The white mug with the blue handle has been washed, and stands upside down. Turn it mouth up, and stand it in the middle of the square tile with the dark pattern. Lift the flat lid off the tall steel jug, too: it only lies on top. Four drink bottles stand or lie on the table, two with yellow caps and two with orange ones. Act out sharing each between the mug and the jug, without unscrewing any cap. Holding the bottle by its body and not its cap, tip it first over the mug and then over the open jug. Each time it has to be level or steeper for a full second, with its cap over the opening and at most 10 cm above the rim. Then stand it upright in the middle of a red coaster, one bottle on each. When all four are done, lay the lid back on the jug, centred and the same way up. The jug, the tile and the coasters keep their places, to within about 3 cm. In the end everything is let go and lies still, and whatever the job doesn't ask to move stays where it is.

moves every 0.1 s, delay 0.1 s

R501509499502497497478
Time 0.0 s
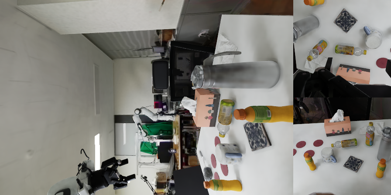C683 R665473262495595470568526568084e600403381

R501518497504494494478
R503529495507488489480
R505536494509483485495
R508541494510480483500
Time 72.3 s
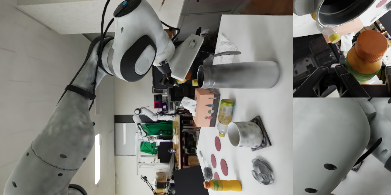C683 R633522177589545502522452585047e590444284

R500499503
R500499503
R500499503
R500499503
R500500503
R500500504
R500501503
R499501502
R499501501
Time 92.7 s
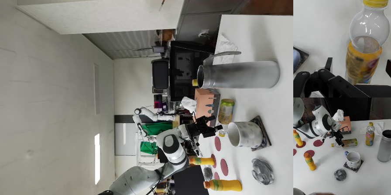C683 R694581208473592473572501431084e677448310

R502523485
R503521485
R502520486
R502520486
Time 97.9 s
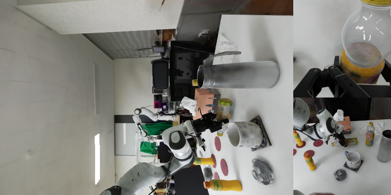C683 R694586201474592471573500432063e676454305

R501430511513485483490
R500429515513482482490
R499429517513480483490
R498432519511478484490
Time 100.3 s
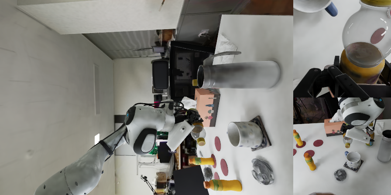C683 R674546217558581499567453558063e621415303

R500516488489488485490
R501512487492491488490
R501510487494494491490
R502508487495496493490
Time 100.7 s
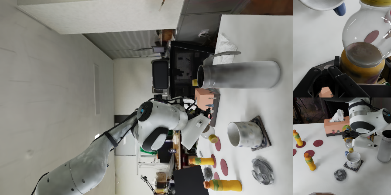C683 R673551217568573500553451569063e616419297

R502508488495497494490
R501507489496498495490
R500503490496499495490
R500499491496500494490
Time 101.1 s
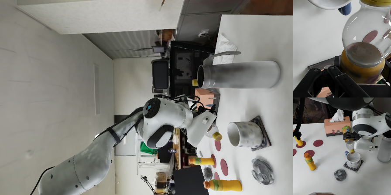C683 R674554216572570501547451574063e614422294

R500497491496501495490
R499496492496501495490
R499497493497501496490
R499499494497501497490
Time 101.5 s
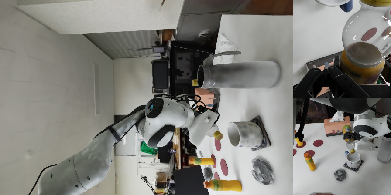C683 R674553215574567500545451575063e612423294

R498500495
R499501495
R499501496
R498502496
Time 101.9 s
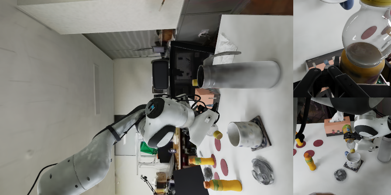C683 R674553215575566499544451576063e612423294

R498502496
R498502497
R500501497
R501501497
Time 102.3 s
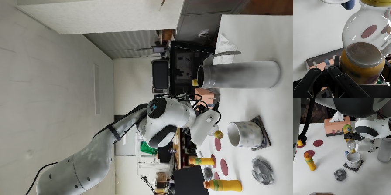C683 R673553214576565498543451576063e610424293

R501500498
hold
hold
hold
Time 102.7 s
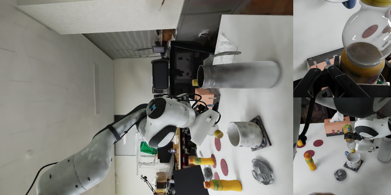C683 R674553214576565497544452576063e611424293

hold
R498498497502497504490
R495496494503495508490
R494498495506491514490
R494500497508488519490
R495501501509486522490
R494502503509485524490
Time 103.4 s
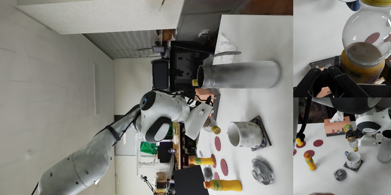C683 R672553211567574505543455578063e614424293

R491502503508485525490
R487501502507485525490
R482499499505485525490
R478497497504485525490
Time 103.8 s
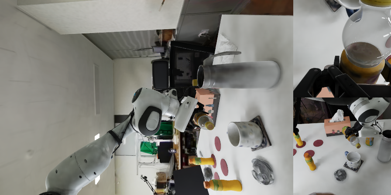C683 R672553212546587518540461583063e622425293

R474492493502484525490
R471487490500483525490
R469477485497482522490
R468469480494481520490
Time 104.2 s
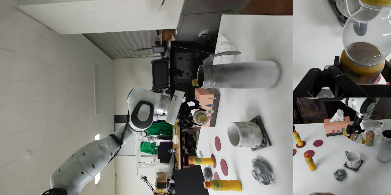C683 R667550209523594524532470590063e627425293

R467460477491481513490
R467453476489480506490
R468450480490479498490
R467450484490479493490
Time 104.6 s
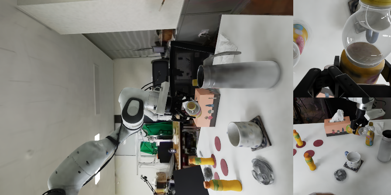C683 R662542201511598516516482597063e628424294

R469455489492481488490
R474461494494482483490
R478468499497483481490
R480473504498484480490
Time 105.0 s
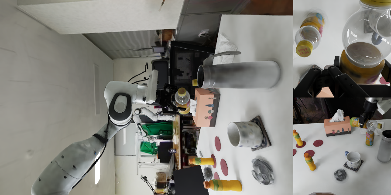C683 R655530194523597509495491600063e622420296

R481476507500484479490
R482476508501484478490
R482479507502485480490
R483484504503488483490
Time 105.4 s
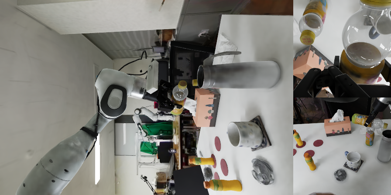C683 R649524194542590512478497597063e614420296

R487490501503490487490
R491496499503493490490
R493499498503494492490
R493500499503495493490
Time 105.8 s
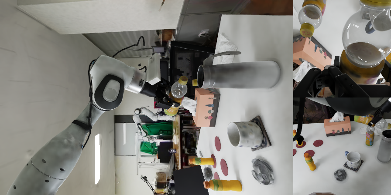C683 R645521194552583517469500595063e609423294

R493499500503496495490
R494496501503497495490
R495493502504498495490
R496492503504498495490
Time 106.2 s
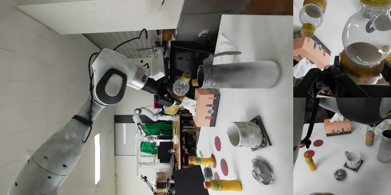C683 R644521193556581519466501594063e607426292

R496492503504498495490
R497494503503499496490
R497496504503499498490
R498497504503499499490
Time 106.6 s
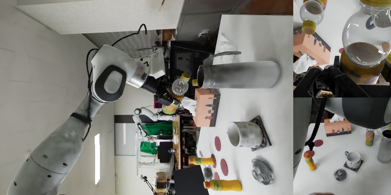C683 R643520192559578521466501594063e606427291

R498497505503499499490
R498497505
R497498504
R497499502
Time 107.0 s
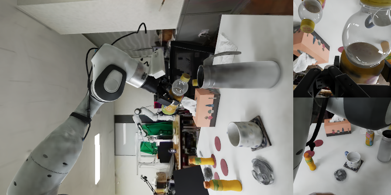C683 R643520193559577522465500594063e605427291

R498500501
hold
hold
hold
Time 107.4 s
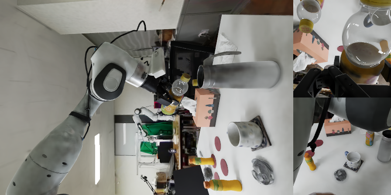C683 R643519194560577523465500594063e605427291

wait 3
R505500505498498504490
R510499509496497508490
R515501515492494515490
R518502521488493521490
R519501527485492524490
R518499532484492525490
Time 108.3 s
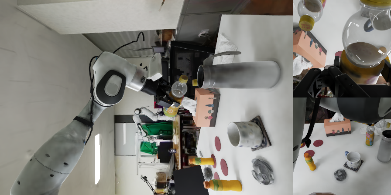C683 R648521194550584521459501591063e609424293

R515499534483492525490
R512500535483492525490
R511501535482492524490
R512502534482493524490
